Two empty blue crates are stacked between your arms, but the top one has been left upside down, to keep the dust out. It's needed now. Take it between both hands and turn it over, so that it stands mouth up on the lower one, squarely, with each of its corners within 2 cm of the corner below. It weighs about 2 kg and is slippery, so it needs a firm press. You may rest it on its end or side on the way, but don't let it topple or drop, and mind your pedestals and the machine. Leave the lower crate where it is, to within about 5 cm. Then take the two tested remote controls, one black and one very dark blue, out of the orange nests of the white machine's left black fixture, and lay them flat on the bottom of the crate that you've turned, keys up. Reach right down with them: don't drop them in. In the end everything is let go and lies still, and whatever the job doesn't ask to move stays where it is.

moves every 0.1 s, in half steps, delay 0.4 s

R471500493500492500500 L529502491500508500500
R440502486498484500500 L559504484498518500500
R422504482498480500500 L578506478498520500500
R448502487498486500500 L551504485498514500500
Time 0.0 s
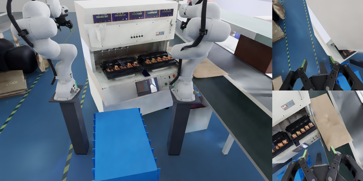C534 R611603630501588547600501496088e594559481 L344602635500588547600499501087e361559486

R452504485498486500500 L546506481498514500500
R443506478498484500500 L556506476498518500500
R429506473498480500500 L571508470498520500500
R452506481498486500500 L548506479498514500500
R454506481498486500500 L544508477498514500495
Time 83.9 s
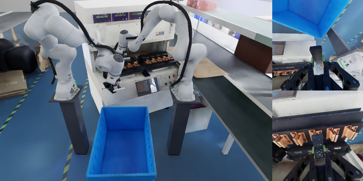C534 R460681647486594530410500456035e563558593 L447683527473588538418500442034e370552494

R528448459498504500490 L511572473500494500490
R521464472 L510552479
R527482467500504500490 L508548479500496498490
R532486458500506500490 L506554479
R540478443500508500490 L508574483500496500490
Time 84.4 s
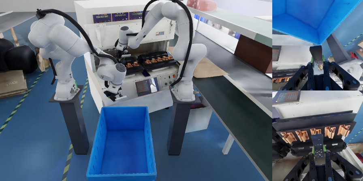C534 R462673644486595529410500457035e566553589 L448695520471588537421500439034e376559488

R528480461 L507554487
R527488465500506500490 L507548485
R532494458498506502490 L507556485496498498490
R540488443500508500490 L507578487
R532488460 L507556493
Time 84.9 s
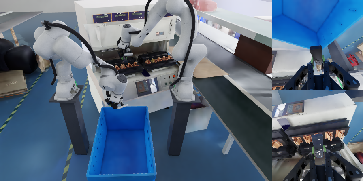C534 R470665632488595530408500461035e571543577 L449713515469588537423501436034e383572481

R528492463500506500490 L507548489500498500490
R534498458498506502490 L505554487
R543494445500508500490 L505578491
R530492461 L507558493
R526496463500506500490 L507550491
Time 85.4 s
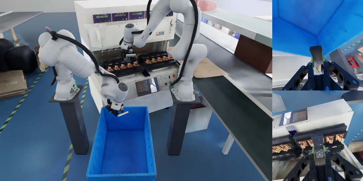C534 R477663622489595531406500467035e574538564 L450727513469588536424500435034e389583477

R534500458500506500490 L505554489498498498490
R542498443500506500490 L503578494
R530494459 L506558495
R528498465500506500490 L507548491
R534502460500508500490 L505554491
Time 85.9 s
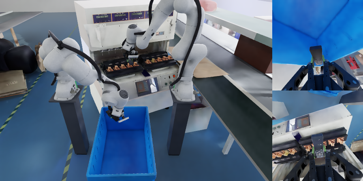C534 R485662611491595531404500472035e577534551 L450741512469588536425500434034e393594476

R542500443500508500490 L503576494
R530496459 L506560495
R531498467500506500490 L507548491e502550500
R534502462500508500490 L505554491498498500490e502554502
R543500445500508500490 L504576496
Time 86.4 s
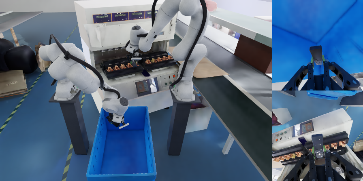C534 R493662599493595531402500478035e582533535 L450757511469588536425501434034e397606476

R532498458502506500490 L504556496
R515500486 L507548493
R502502504 L507554493
R500502504 L504578496
L504560496
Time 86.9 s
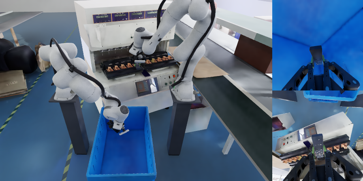C534 R501661588494594532401500483035e590535522 L450774511468588537425501434034e399622477

L507548491
L507546491
L504556496
L504548498
L507530493
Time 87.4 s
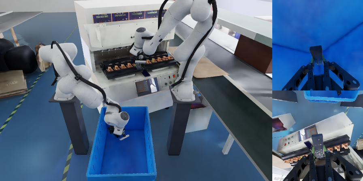C534 R502661587495594532401500484035e591535520 L450788511469588536425501434034e401635481

L505514493
L504516496
L504516496
L504518496
L506516495
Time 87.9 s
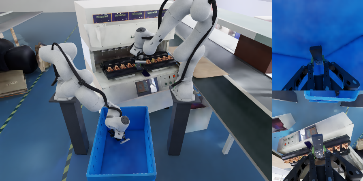C534 R502661587495594532401500484035e591535520 L450799511469588536425500433034e403644486

L505512493
L503512494
L503512494
L505510493
L508504495
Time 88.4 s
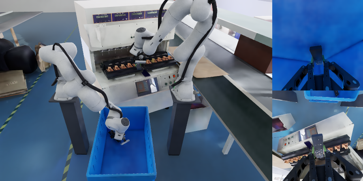C534 R502662587495594532401500484035e591535520 L450803511468588536425500433034e405647489

L506498495
L503498494
L503498494
L503498494
L502498496
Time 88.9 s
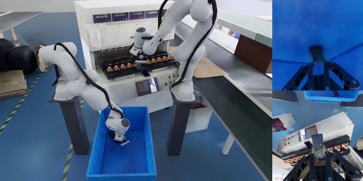C534 R502662587495594532401500484035e591535520 L450805511468588536425500433034e409647492

hold
hold
hold
hold
hold
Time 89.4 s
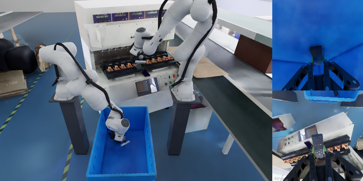C534 R502662587495594532401500484035e591535520 L450805511469588536425500433034e409647492

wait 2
L502500500500500500516
L502500500500500500516
R500500498 L500492500500500500516
R500500496 L500484500500500500511
R499500494500502500490 L500456500
R499500494498504500490 L498434500
R501500492 L496428500
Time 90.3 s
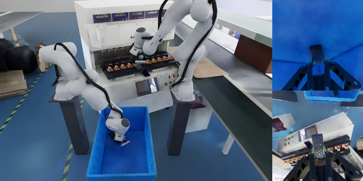C534 R502662587495594533401500484035e591535520 L450805510469588535426500433044e409645492

R499500490500502500490 L496432502e480440462
R499500488500504500490 L498434504e474448464
R499498490 L496428502
R500496496 L496450498
R499498490500504500490 L498452502
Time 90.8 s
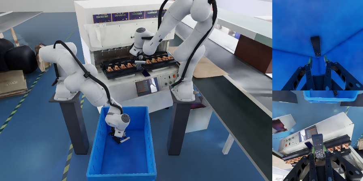C534 R502662586495595532401500486035e591535519 L451792510468588535426500433051e409633487

R500500484500506500490 L500446504
R498498482500506500490 L498422500e467444471
R499496490 L498444498e465466473
R499498488500506500490 L494454499
R500500480500508500490 L496450500
